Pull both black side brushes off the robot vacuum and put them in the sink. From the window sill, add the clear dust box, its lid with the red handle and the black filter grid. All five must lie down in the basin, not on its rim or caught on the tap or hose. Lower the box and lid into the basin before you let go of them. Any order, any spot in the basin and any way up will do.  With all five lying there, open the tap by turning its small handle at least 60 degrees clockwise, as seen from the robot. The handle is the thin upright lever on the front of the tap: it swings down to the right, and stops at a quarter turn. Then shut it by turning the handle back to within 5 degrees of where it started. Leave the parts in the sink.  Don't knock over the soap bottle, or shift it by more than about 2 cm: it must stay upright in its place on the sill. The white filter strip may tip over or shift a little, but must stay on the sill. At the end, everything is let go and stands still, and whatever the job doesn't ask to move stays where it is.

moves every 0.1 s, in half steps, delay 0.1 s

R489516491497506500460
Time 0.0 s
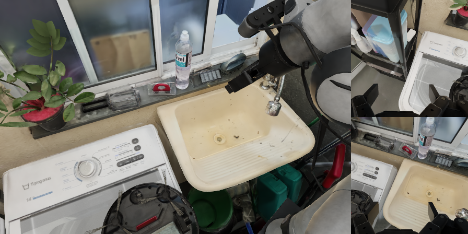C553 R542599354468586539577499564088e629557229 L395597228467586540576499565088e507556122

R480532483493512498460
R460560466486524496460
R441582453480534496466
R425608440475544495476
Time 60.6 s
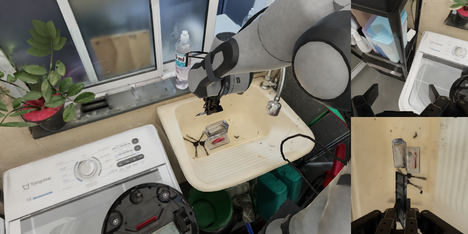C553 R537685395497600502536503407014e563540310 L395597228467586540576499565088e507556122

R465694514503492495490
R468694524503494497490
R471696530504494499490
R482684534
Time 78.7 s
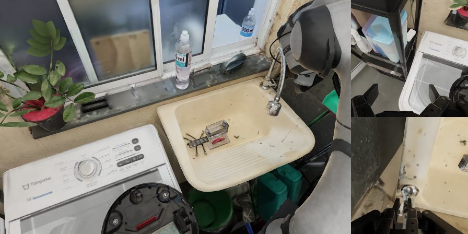C553 R618681441483588544417511446018e581552334 L395597228467586540576499565088e507556122

R476492465499486493500
R478490468499488496500
R481490469499492498500
R483490470497494500500
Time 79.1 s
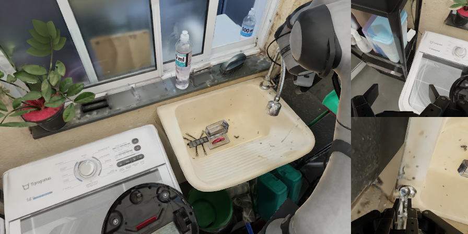C553 R617681440484589543420514442018e581551334 L395597228467586540576499565088e507556122

R483490470
R484490472
R485490473
R487492479
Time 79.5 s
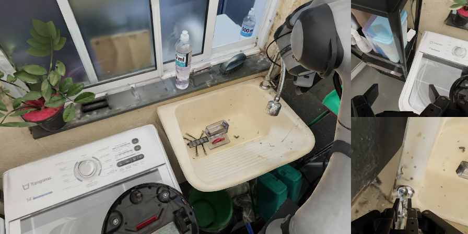C553 R616681439484589542421514441018e581550333 L395597228467586540576499565088e507556122

R487494482
R486498483
R484500485
R484500487
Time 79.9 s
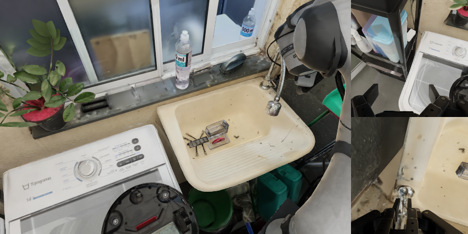C553 R617680438485589543421515441018e581549332 L395597228467586540576499565088e507556122

R484502487498498504522
R484502487498498504522
R485500489498498504520
R492500496500498503511
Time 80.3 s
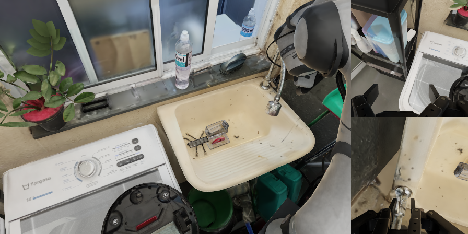C553 R615680437484589542421514440034e581549331 L395597228467586540576499565088e507556122

hold
R501498504
R500498506
R500498506
R500498506
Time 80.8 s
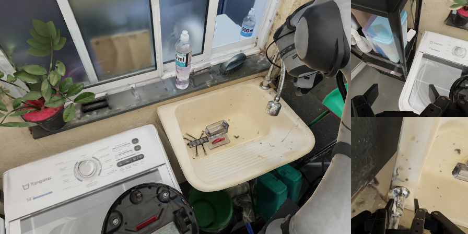C553 R615680436484589542421514440040e581549331 L395597228467586540576499565088e507556122

R500498506
R500498506
R500498506
R508484506
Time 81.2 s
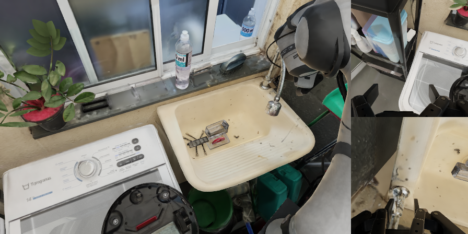C553 R615680436483589542421513440040e581548331 L395597228467586540576499565088e507556122

R516470507
R522446505
R531428500
R540422485493516504500
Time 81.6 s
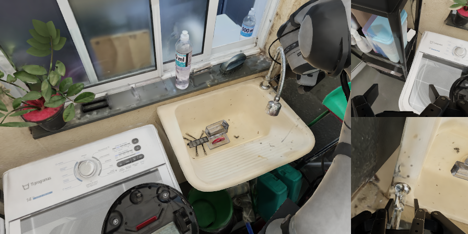C553 R615676437481589542423513438040e582547329 L395597228467586540576499565088e507556122

R544424468485530507500
R548434454481540511500
R547442450478546514500
R545434448482544510500
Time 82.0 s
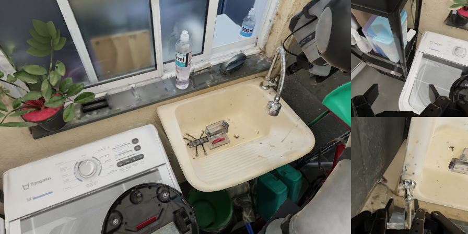C553 R622665434482590538416506446040e584542322 L395597228467586540576499565088e507556122

R544422450485542505500
R529420460496530498500
R511422470503518495500
R500446482506510495500
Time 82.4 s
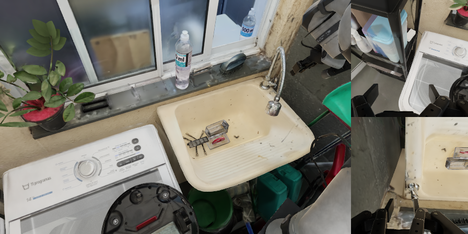C553 R628654427485593534408500460040e587537314 L395597228467586540576499565088e507556122

R501468492506508495500
R504486499505508493500
R510494505504508492500
R512496508504508492500
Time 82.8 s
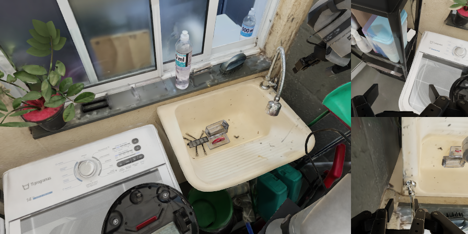C553 R627649424484592536408499461040e590533307 L395597228467586540576499565088e507556122

R513494512504508492500
R511494509503506495500
R508496506
R505498503
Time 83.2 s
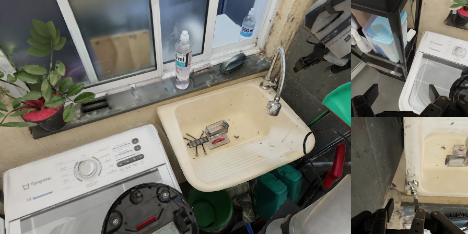C553 R628649425488592537407502464040e589533307 L395597228467586540576499565088e507556122

R506500500
hold
hold
hold
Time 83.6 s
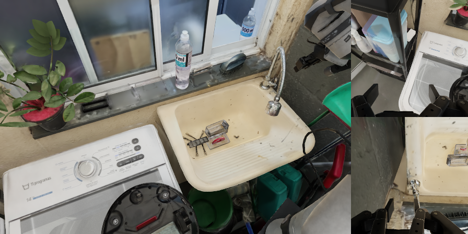C553 R629649425489592538407503464040e589533307 L395597228467586540576499565088e507556122

hold
hold
hold
hold
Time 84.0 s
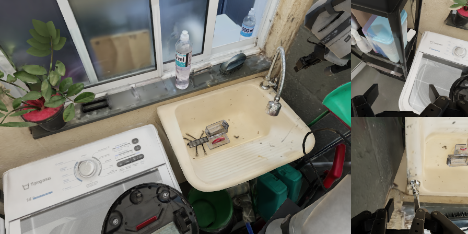C553 R629649425489592538407503464040e589533307 L395597228467586540576499565088e507556122

hold
hold
hold
hold
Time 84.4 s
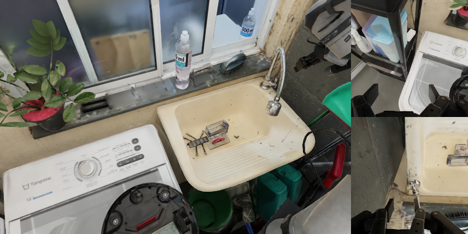C553 R629649425489592538407503464040e589533307 L395597228467586540576499565088e507556122

hold
hold
hold
hold
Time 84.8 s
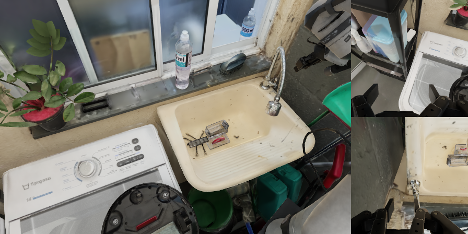C553 R629649425489592538407503464040e589533307 L395597228467586540576499565088e507556122

done
